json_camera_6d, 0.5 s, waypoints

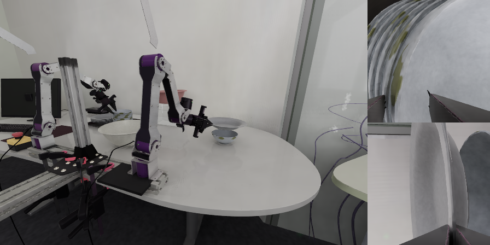R 148 9 805, 83 16 53, -25 96 11, 3. L -512 -81 1098, 27 66 71, 39 -74 54, 28. Camera 348, 0 -96 -27
{"right": {"position": [0.148, 0.009, 0.805], "rotation": [0.493, 0.226, -0.840, -0.253, 0.961, 0.110], "gripper": 0.003}, "left": {"position": [-0.512, -0.081, 1.098], "rotation": [-0.883, -0.126, 0.452, 0.385, -0.745, 0.545], "gripper": 0.028}}

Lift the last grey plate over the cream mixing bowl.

{"right": {"position": [0.110, -0.014, 0.805], "rotation": [0.706, 0.179, -0.685, -0.201, 0.978, 0.049], "gripper": 0.000}, "left": {"position": [-0.508, -0.109, 1.054], "rotation": [-0.871, -0.128, 0.475, 0.391, -0.767, 0.509], "gripper": 0.029}}
